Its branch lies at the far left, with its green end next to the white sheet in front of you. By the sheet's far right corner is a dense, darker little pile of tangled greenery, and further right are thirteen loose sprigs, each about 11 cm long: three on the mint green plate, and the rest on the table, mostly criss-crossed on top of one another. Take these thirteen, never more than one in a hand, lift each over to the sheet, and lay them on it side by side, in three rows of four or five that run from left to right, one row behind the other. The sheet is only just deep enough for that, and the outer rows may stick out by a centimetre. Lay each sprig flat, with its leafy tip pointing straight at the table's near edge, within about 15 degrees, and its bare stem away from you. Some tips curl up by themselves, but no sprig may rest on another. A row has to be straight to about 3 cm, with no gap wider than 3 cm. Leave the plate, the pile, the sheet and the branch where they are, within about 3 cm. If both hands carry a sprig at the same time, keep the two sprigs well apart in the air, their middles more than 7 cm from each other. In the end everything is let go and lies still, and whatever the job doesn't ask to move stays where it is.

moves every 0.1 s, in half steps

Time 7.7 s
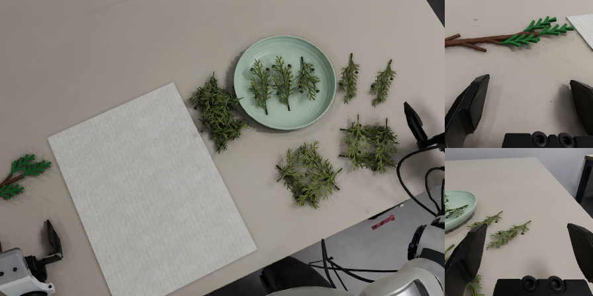C573 R590714341460500592592503540082e581695269 L411730283469528591595511529082e461705216

R499500497499496497500
R496500494497494497500
R493498486493486491500
R487494480491478486500
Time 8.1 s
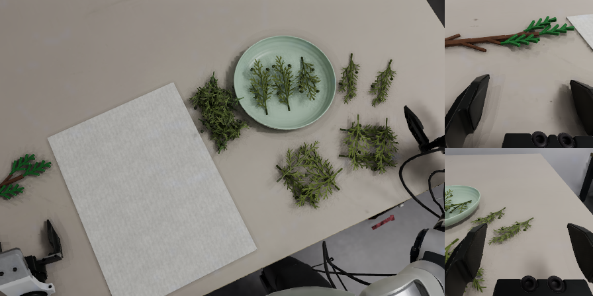C573 R590714339456504590590501544082e582695267 L411730283469528591595511529082e461705216

R481492473488472482500
R478490468486468481500
R474490464482466480500
R474488464482466480500
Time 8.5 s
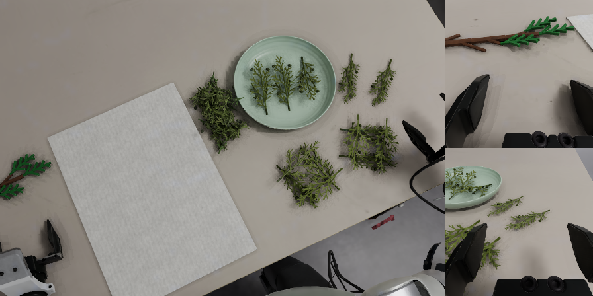C573 R587713333442518579580496560082e587693262 L411730283469528591595511529082e461705216

R471490460480466479500
R469488460480468479500
R467488459480468479500
R467486459480468481500
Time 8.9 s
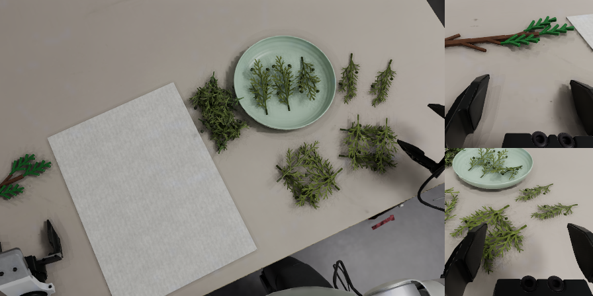C573 R581712326431536563566495575082e591689257 L411730283469528591595511529082e461705216

R467486459481470482500
R470488462483476484500
R478488474487482489500
R482486480490486492500e516470493
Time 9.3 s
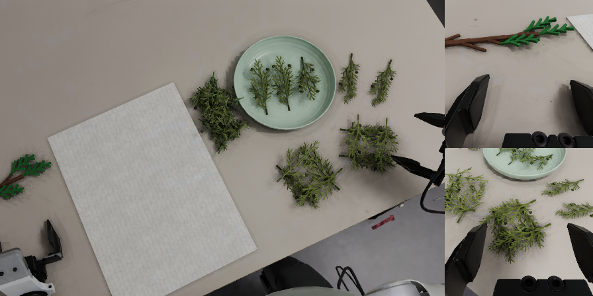C573 R576711320426549547553497585082e594685255 L411730283469528591595511529082e461705216

R488488482492490493500e514468493
R488492482492490493500
R491490490495494496500
R495490491495496496500
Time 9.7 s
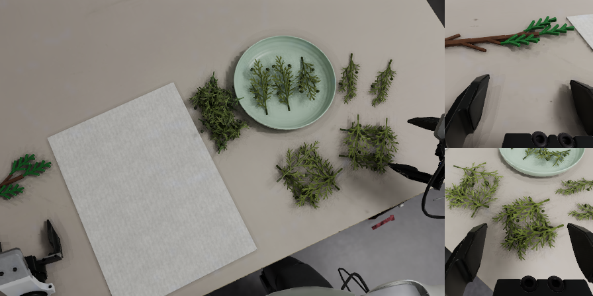C573 R574710316426554539547500588082e596680254 L411730283469528591595511529082e461705216

R496492490495496496500
R495490491496494494500
R496488494498496495500
R500490496
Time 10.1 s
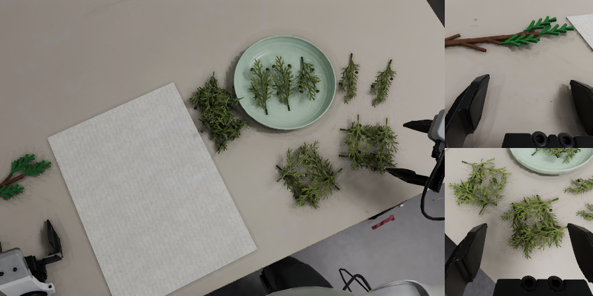C573 R572710314426558534543502590082e597678254 L411730283469528591595511529082e461705216

R503490499
R505488504e504488500
R507490505e504488501
R505490504
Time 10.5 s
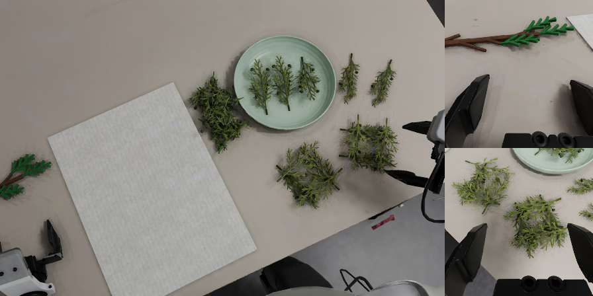C573 R572709314426559533543502590082e597677253 L411730283469528591595511529082e461705216

R507494505
R507494505
R507492505
R506492507
R506492507
R507492505
R507492505
R506492507
R506492507
R506492507
R506492507
R507492505
R506490507
R506490507
R506490507
R506490507
R506492507
R506492507
R507492505
R506490507
R506490507
R506490507 L500492500
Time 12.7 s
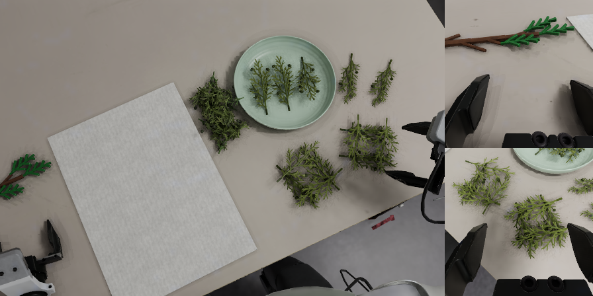C573 R572710313426559533543502590082e597677253 L411730283469528591595511529082e461705216

R506492507 L500482500
R506492507 L506468500503502499500
R507492505 L510456502505504498500
R507492505 L528448505509512495500
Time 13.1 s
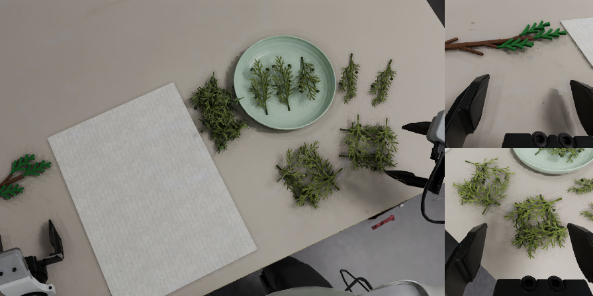C573 R572710313426559534543502590082e597677253 L413726283472528592596509527082e462704213

R507492505 L543444506510518491500
R507492505 L566438507511524487460
R507494505 L579432508513528484460
R505496504 L591424510514532482468
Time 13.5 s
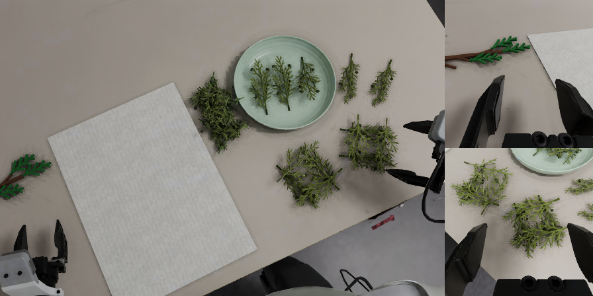C573 R572709314426558534543502590082e597677253 L424717284487525596599499513047e463703207

R503496503 L595422510510534480487
R503496503 L591432508505532483500
R503496503 L585442508500528485500
R503496503 L572452507499524487500
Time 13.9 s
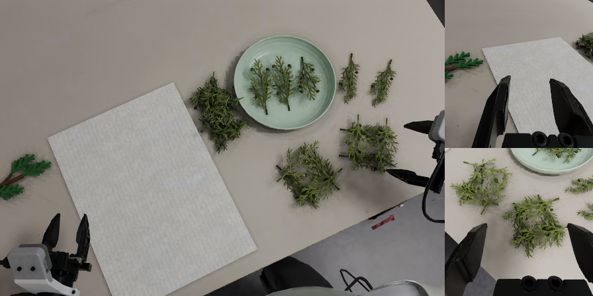C573 R572709314427558535544502590082e597677253 L440707286508524597599489494039e462701204

R501496503 L572456507496522490500
R501496503 L572460507493522491500
R501496503 L570462508493522491500
R501496503 L570468508492522493500
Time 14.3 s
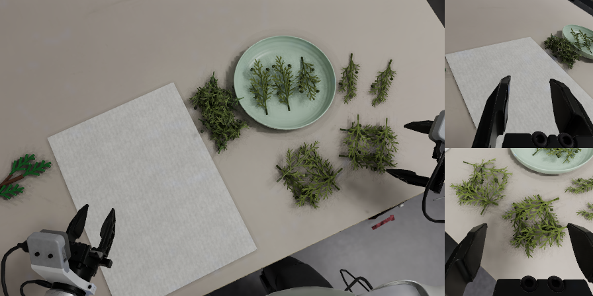C573 R572709314427558535544502590082e597677253 L453700287523527593597483481039e459699205

R501496503 L574472508490522494500
R501496503 L572476507491522496500
R501496503 L576482504489524496500
R501496503 L578486505488524497500
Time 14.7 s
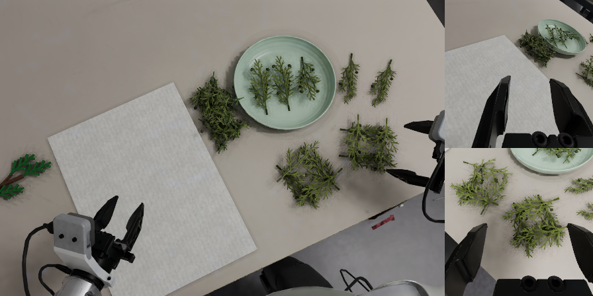C573 R572709314427558535544502590082e597677253 L466696289536531588593480469039e456698211

R501496503 L578488505488524497500
R502496501 L579496506487524499500
L581500507485524500500
L569502504487520501500
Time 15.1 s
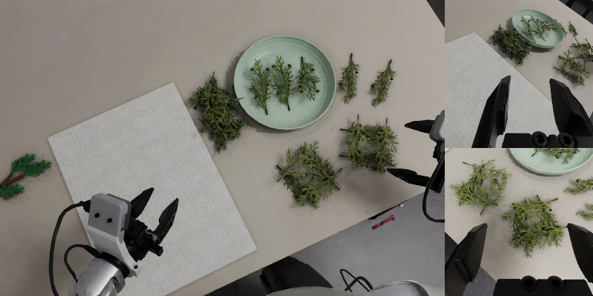C573 R573709314427558535544501590082e597677253 L480694291548537580588479457039e453698220

L570508502487522501500
L573512505487524501500e489484545
L560508507489518500500e487482533
L562514507487518499500
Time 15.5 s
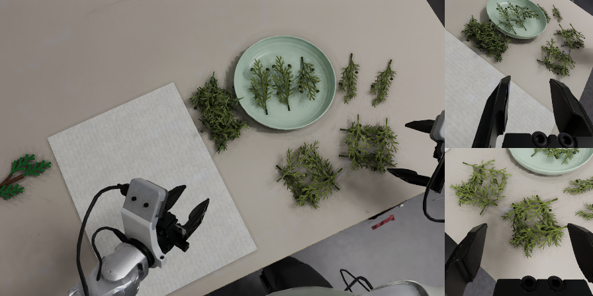C573 R573709314427558535544501590082e597677253 L491696292556544570583478448039e452696228

L568512512487518499500
L562510512488516502500
L563520510487516506500
L566526513486516507500
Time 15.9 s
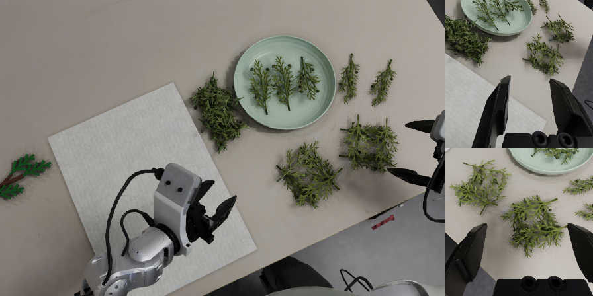C573 R573709314427558535544501590082e597677253 L502698294562549562577477441039e453695237

L565522515489514506500e517488554
L563530514489512511500e521488551
L569530517491512512500
L574530521491512512500
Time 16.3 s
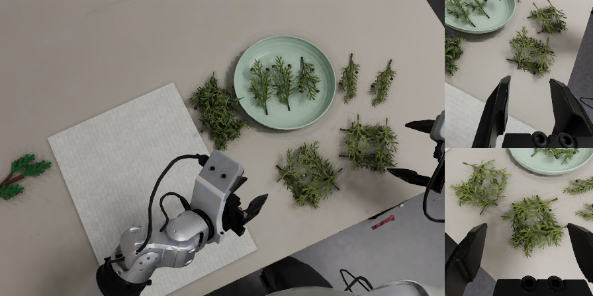C573 R573709314427558535544501590082e597677253 L515702296564557552572478435039e458693247

L569536521494508515500
L567538522495506517500
L568536523500506517500
L568538523502506518500
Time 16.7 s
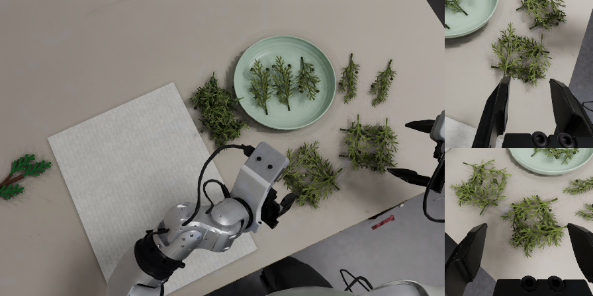C573 R573709314427558535544501590082e597677253 L528709298561564546570483431039e468693256

L560538522503504519500
L550530520503502514500
L540524518506500513500
L537518515507500509500
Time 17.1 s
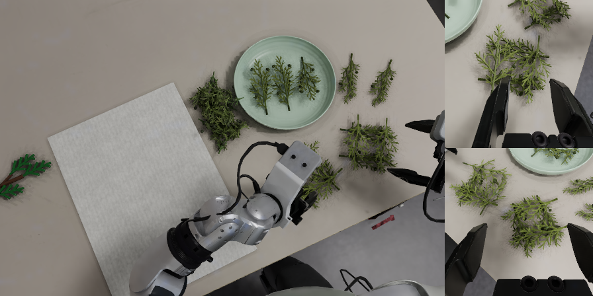C573 R573709314427558535544501590082e597677253 L536716300556569545570490429039e476693260

L533512513508502507500
L527506513507502505500
L523502511507502505500
L520500508507502503500
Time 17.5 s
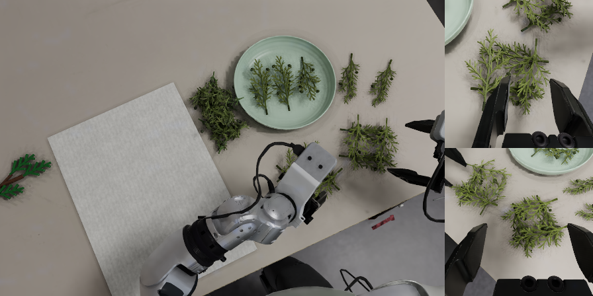C573 R573709314427558535544501590082e597677253 L540719301554571546569494428039e479693261

L520500508507502503500
L520498508507502503500
L519496507506502500500
L516494509506500500500
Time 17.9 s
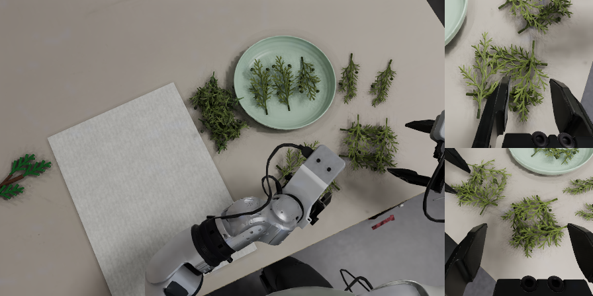C573 R573709314427558535544501590082e597677253 L542720301552571547568498427039e482693261

L516494509506500500500
L514494508
L510490508
L508488507
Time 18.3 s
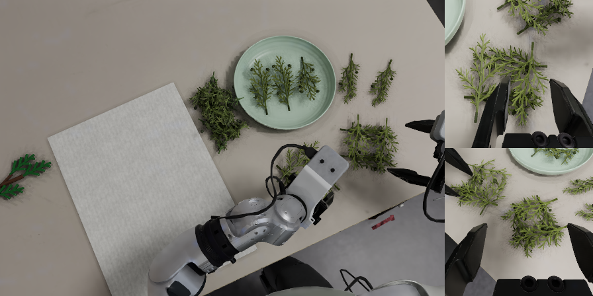C573 R573709314427558535544501590082e597677253 L543721302551571548568499427039e483693261

L509488506
L509488506
L509488506
L507488505
L509488506
L505490504
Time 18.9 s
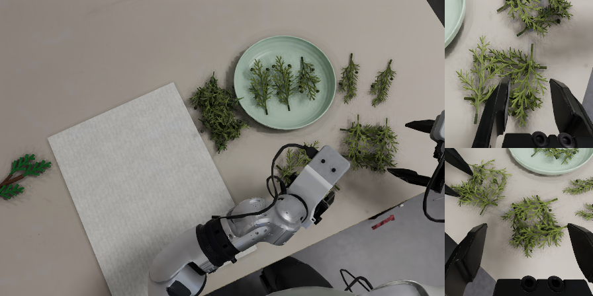C573 R573709314427558535544501590082e597677253 L544721302552571548568500427039e483693262

L505490504
L505490504
L505490504
L505490504
L505490504
L505490504
L505490504
L505490504
L504494501
hold
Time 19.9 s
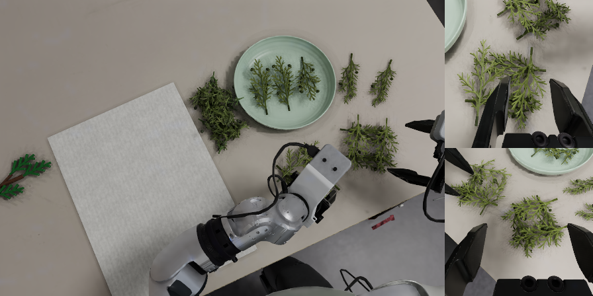C573 R573709314427558535544501590082e597677253 L544720302552570549568500427039e483693262

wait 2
L502506501
L504514501
L504522501
L503528499499502502500
L503530499
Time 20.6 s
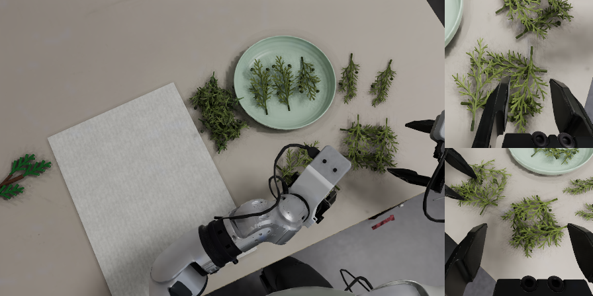C573 R573709314427558535544501590082e597677253 L545723302552570548568500427039e483693261

L501530498
L498528499
L498524499
L497520501
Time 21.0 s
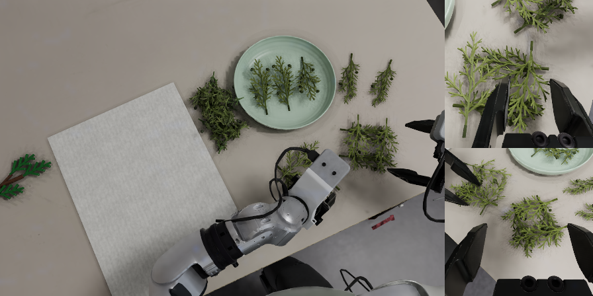C573 R573709314427558535544501590082e597677253 L546726302553570548568500426039e483694261

L497516501
L497510501500500500461
L498506499500500500461
L496506499500500500474
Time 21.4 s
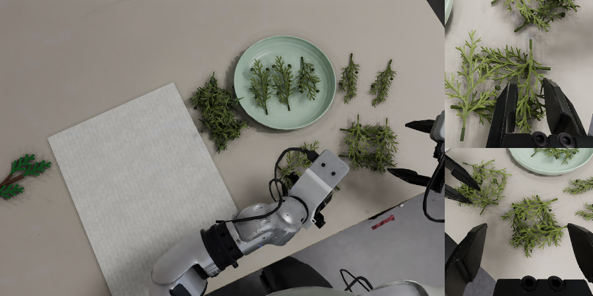C573 R573709314427558535544501590082e597677253 L546728303553570548568500426025e483695260

L496506499499500502476
L496504499499500502476
L496504499499500502476
L499492497
L499478497
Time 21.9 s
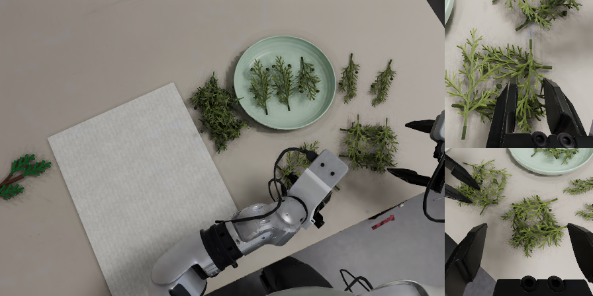C573 R573709314427558535544501590082e597677253 L545727303552570549568500427025e483694260

L501462498
L503454497
L492454503499498497490
L481454510499494497490
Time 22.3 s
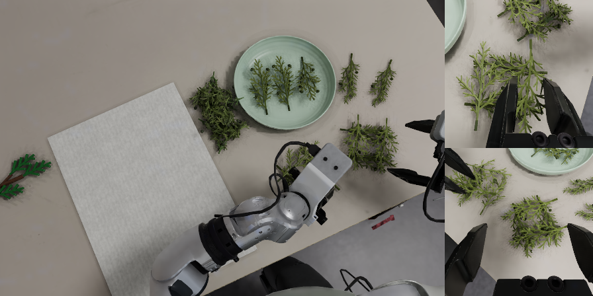C573 R573709314427558535544501590082e597677253 L545720303552570549569500427025e483692262

L459462522501486496490
L439470534501480496490
L445482530501482496490
L448484529502480494490
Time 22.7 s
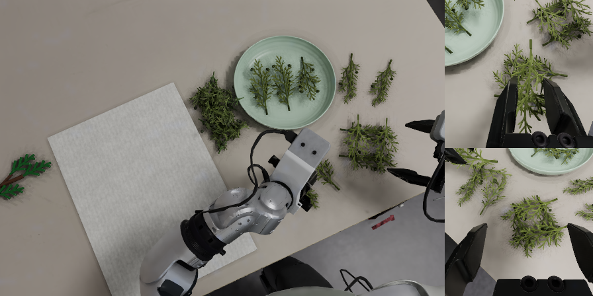C573 R573709314427558535544501590082e597677253 L536715309548568555576499435025e479691262

L439486534501476496490
L428486540503472497490
L450490528501482496490
L449492525501480496490
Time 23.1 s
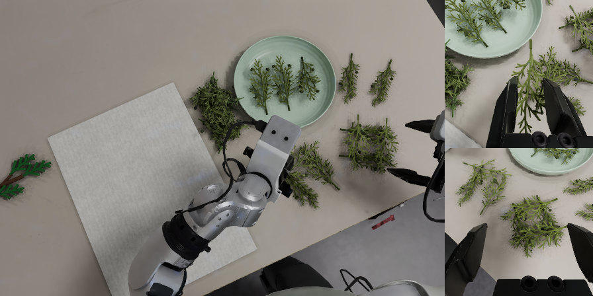C573 R573709314427558535544501590082e597677253 L526713314541567562584499446025e475691261

L439490529501476496490
L426490535503472497490
L421492535503470497490
L420494533503468497490
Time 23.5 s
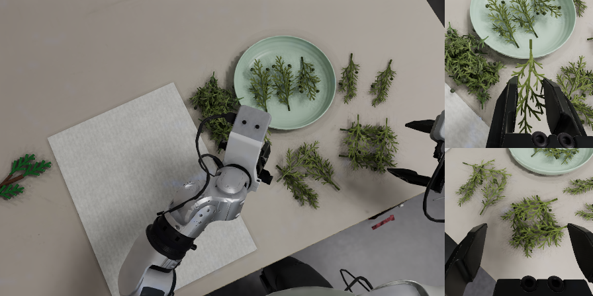C573 R573709314427558535544501590082e597677253 L514712320532565569592498460025e471691259

L421496531501468496490
L417496529503468497490
L415498529503468497490
L419500526503468499490
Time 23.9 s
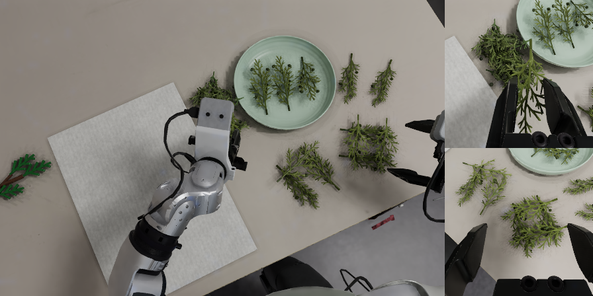C573 R573709314427558535544501590082e597677253 L500711324520563575597496478025e467692257

L419502524501468498490
L414506522501466498490
L417508519500468500490e493506491
L418512517500466500490e497508492
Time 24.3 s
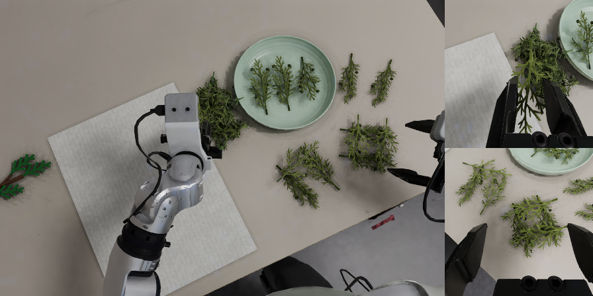C573 R573709314427558535544501590082e597677253 L487713328506563577600494497025e465692255

L414518515499464502490
L425518511497470503490
L421522509497468503490
L418528506494466504490
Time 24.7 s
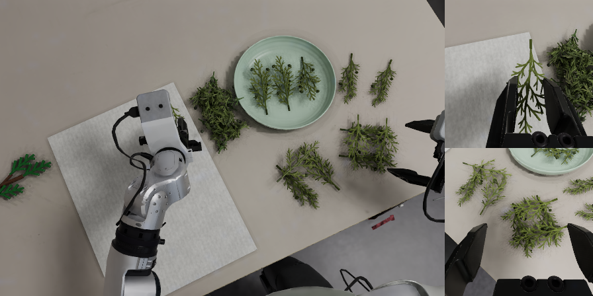C573 R573709314427558535544501590082e597677253 L475717330492565575599494515025e465693255

L429522506497470503490
L432524503494472504490
L439522502494474504490
L445518502494476504490
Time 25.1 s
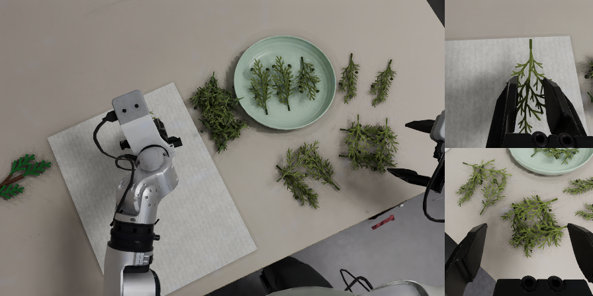C573 R573709314427558535544501590082e597677253 L464722330479568570595496532025e465693255

L456512502497480503490
L462508502499484504490
L465506501498486506490
L473502502498490506490
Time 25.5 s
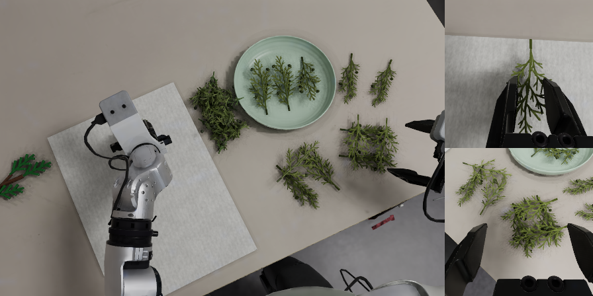C573 R573709314427558535544501590082e597677253 L459724330472570566591497541025e466692256

L478500502499492504490
L480500501499492504490
L480500501500492504490
L480500501500492504490
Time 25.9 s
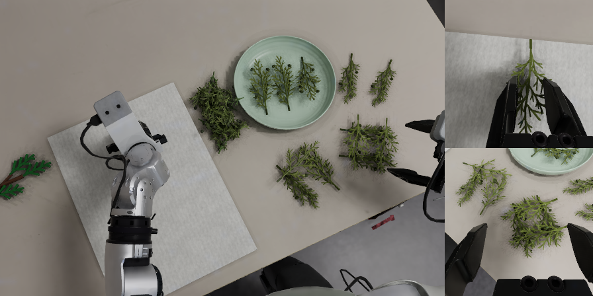C573 R573709314427558535544501590082e597677253 L456726329469571563589498546025e466692256

L482498502500494504490
L485498500499496504490
L488494502
L492492503
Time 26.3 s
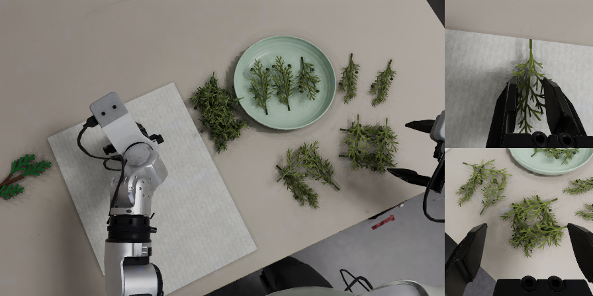C573 R573709314427558535544501590082e597677253 L454727329467572562588499548025e466691257

L494492504
L494492504
L494492504
L496492505
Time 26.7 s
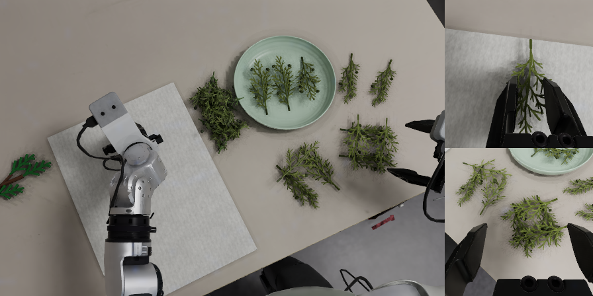C573 R573709314427558535544501590082e597677253 L454727329467572561588499548025e466691257

L497490503
L497490503
L499490504
L497492503
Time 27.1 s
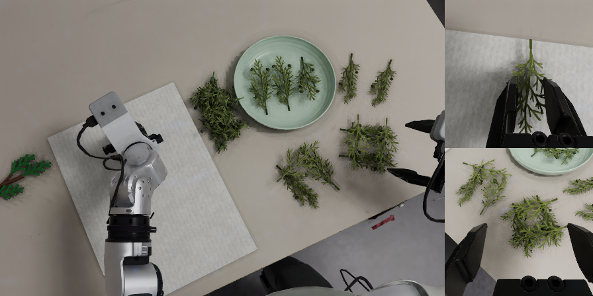C573 R573709314427558535544501590082e597677253 L454726329467571562588499548025e466691257

L497492503
L497492503
L497494503
L497492503
L497494503
L497494503
L497496501
L497496501
L497494501
L497496501
L497496501
L497496501
L497496501
L497496501
L497496501
L495500507501510503490
L496506511499520502490
L494512509499516502490
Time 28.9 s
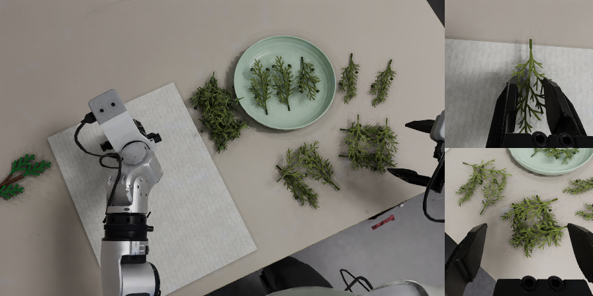C573 R573709314427558535544501590082e597677253 L454726330471571564591499542025e465690257

L496518500497506501490
L497516501
L498516499
L498514499
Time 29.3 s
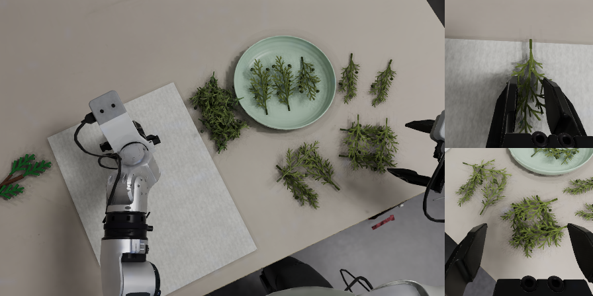C573 R573709314427558535544501590082e597677253 L453729331471571564591500541025e466690257

L498508499
L501506498499500502517
L500504500500502500517
L500504500500502500513
